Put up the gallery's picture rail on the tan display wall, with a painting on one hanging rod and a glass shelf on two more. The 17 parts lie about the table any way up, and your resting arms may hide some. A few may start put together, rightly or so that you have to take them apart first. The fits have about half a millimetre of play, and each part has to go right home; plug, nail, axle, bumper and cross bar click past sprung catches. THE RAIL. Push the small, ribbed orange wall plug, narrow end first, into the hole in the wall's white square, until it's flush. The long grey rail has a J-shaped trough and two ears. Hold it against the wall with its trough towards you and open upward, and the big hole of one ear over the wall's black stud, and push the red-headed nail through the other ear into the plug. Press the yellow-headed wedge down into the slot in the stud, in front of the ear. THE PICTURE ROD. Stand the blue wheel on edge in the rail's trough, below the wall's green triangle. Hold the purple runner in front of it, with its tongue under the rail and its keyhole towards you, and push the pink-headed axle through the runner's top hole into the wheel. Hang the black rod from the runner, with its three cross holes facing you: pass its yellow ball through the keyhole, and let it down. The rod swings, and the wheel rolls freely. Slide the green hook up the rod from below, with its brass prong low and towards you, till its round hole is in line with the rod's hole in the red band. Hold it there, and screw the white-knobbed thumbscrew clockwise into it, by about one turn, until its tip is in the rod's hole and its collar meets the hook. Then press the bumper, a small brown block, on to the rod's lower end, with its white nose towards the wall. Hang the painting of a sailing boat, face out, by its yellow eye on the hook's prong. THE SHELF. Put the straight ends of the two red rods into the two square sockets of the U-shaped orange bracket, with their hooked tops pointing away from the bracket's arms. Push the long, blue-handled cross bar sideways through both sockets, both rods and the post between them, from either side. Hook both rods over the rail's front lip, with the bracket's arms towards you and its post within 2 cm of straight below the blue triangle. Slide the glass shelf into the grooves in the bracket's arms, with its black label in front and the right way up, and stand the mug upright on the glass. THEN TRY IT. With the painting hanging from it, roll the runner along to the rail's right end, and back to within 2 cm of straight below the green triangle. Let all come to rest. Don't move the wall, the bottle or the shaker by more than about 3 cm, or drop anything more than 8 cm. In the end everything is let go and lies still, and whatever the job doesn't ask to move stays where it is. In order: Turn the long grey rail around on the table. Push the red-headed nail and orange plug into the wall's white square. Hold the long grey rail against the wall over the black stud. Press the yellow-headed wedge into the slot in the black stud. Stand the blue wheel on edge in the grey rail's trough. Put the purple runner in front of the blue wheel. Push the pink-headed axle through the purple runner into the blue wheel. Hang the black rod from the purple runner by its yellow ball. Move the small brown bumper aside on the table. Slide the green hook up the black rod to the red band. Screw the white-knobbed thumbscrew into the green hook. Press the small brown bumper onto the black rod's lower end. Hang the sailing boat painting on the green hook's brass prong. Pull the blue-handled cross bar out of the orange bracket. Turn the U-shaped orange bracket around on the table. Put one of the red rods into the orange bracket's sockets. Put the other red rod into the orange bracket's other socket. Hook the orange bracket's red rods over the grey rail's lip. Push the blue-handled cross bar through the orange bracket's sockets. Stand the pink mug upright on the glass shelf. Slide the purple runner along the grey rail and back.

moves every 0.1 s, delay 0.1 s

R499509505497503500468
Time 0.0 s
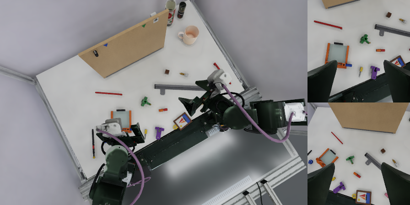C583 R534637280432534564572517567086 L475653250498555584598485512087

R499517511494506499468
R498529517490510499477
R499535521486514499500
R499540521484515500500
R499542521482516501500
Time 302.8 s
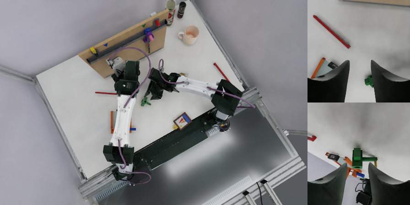C583 R495728287452588493582542461038 L463702303458581542581512558039

hold
R498501500
R497502499 L500498501
R495505498500500500500
R493507498
R492510499
R492510501
R492507502
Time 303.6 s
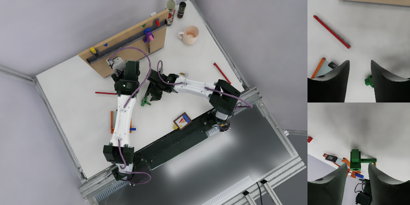C583 R494731285454589492583539461038 L463702303458581542581512558039

R491506503
R490505504501500503500
R491504504
R491505504
R491504503502500503500
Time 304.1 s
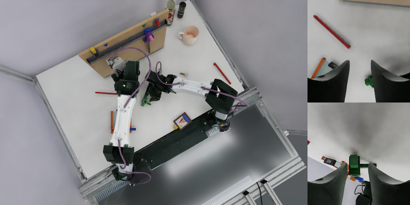C583 R493733285455589491583539461038 L463702303458581542581512558039

R492502503502500503500
R492501503502500503500
R493500503502501503500
R494499503
R494500503
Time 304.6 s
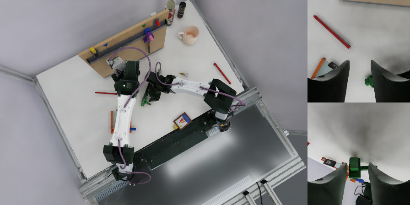C583 R492734285454588491583539461038 L463702303458581542581512558039

R495500503
R497500503
R498501503
R500502501
R501502500
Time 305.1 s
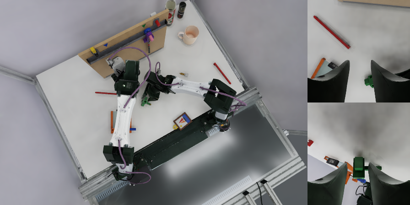C583 R490733286451587492582542461038 L463701303458580542581511558039

R502503500
R503503500
R503503500
R503503500
R503502499
R502502500
R503502499
R502502499499500499462
R502502499499500499462
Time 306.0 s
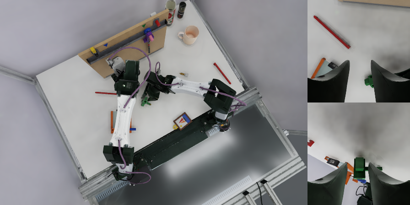C583 R490734286451587493582542461031 L463701303458580542581511558039

R501501500499500499476
R501500500499499499487
R501500499500499499487
R501500500500499499487
R501490500
R501480501
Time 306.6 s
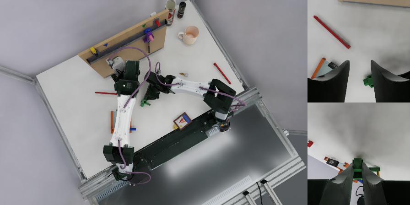C583 R490734286452587493582542461014 L463701303458580542581511558039

R501470501
R499461502
R497464502501500503490
R497469502502500504490
R497473502502500505490
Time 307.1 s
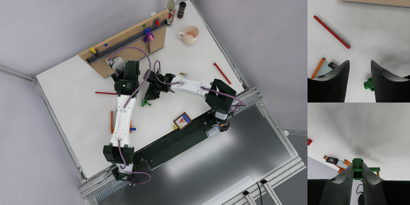C583 R492731285456589491584537460013 L463701303458580542581511558039

R496476503502500505490
R495476504503500505490
R494476504503500506490
R494477504503500506490
R494483503502500505490
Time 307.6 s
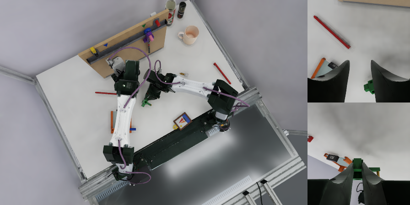C583 R492727285455589491583538460013 L463701303458580542581511558039

R496493502
R499502500
R501505500
R501505500
R501505500
R501505500
R501505500
R501505500
R501505500
R501505500
R501505500
R509497507 L508492495502504500506
R518489514499499499490 L517485490503509501506
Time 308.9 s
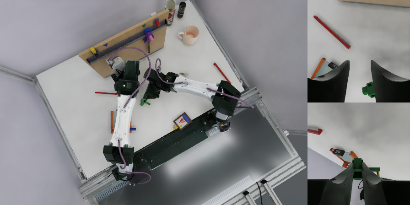C583 R491723286452587493582542461014 L463701303458580542581511558040

R531477523499498500490 L526474482505515502500
R541465527498497501490 L534464476507520503500
R543455522498496503490 L533461477508521504500
R540450514499495504490 L528464479508520504500
R537452507498494504490 L523473481507519504500
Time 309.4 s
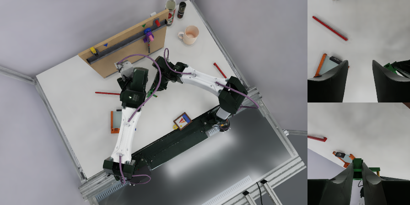C583 R502718298453588493581540458014 L473691296464577553589510545044

R526463501498494504490 L515487486504515504500
R528465499497494504490 L515488485504515504500
R531464500498495504490 L517486485505515504500
R535459501498495505490 L520483480506517504500
R528461500499496505490 L517484484505515503500
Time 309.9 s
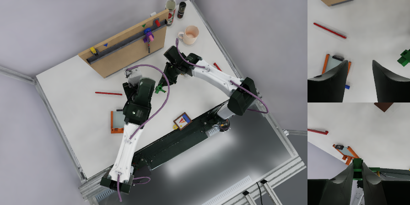C583 R515708303451587491582541460014 L481683288472572564595512528044

R529459497499496506490 L515484484506515503500
R530461493498495506490 L515486484506515503500
R536459493498496507490 L517489479506517504500
R529463494499497506490 L516490483505515503500
R529461492499496507490 L516489484507517503500
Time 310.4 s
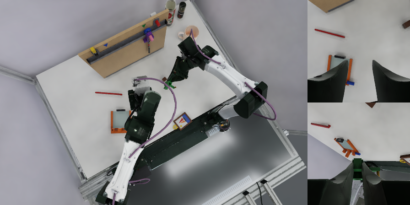C583 R527698306447585491580545460014 L486676279481566573598514513044

R528459489499495508490 L517491484509519504500
R523465488499495508490 L516498486507518504500
R511469488499496509490 L517500491509521505500
R497474487500495509490 L516502499511522505500
R477482487500495510490 L513512505511523506500
